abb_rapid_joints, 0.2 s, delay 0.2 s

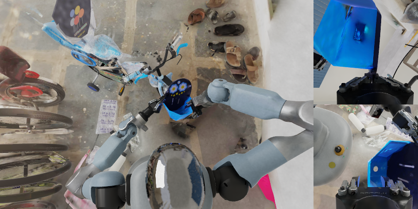R joints -106 -36 63 119 47 -15 -45, 341 -145 597, -5 36 -93, 96 27 6, 51. L joints 53 -53 10 -104 119 7 -20, 453 -49 620, 58 -80 14, 75 45 -49, 4. Camera 51 30 1659, 32 -1 -95, -9 -100 -2
T_ROB_R: MoveAbsJ [-105.6,-35.8,62.8,119.3,46.9,-15.2,-44.6], vmax, fine, tool0;
T_ROB_R: g_MoveTo 50.7;
T_ROB_L: MoveAbsJ [53.4,-53.4,10.1,-104.3,119.2,6.9,-20.1], vmax, fine, tool0;
T_ROB_L: g_MoveTo 3.5;

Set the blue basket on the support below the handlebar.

T_ROB_R: MoveAbsJ [-108.1,-36.7,63.0,119.7,46.8,-15.5,-42.1], vmax, fine, tool0;
T_ROB_R: g_MoveTo 0.0;
T_ROB_L: g_MoveTo 0.0;
